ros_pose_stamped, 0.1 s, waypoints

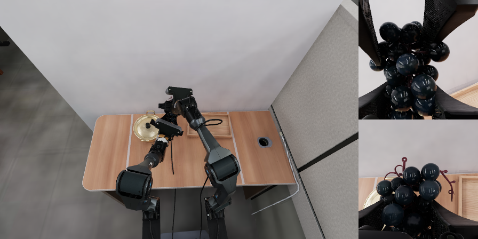R 408 44 248, 56 27 -79, 8 -96 -27, 51. L 388 54 201, 96 -25 -9, -27 -92 -29, 43. Camera -139 18 981, 55 -1 -84, -1 -100 0
right_pose: {position: {x: 0.4080, y: 0.0442, z: 0.2481}, orientation: {x: -0.945, y: 0.003, z: -0.294, w: 0.143}}
right_gripper: {position: 0.0509}
left_pose: {position: {x: 0.3882, y: 0.0543, z: 0.2014}, orientation: {x: -0.709, y: 0.201, z: -0.676, w: 0.013}}
left_gripper: {position: 0.0430}

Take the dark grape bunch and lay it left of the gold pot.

right_pose: {position: {x: 0.4089, y: 0.0405, z: 0.2461}, orientation: {x: -0.945, y: 0.005, z: -0.294, w: 0.141}}
right_gripper: {position: 0.0106}
left_pose: {position: {x: 0.3877, y: 0.0541, z: 0.2012}, orientation: {x: -0.712, y: 0.200, z: -0.673, w: 0.014}}
left_gripper: {position: 0.0000}
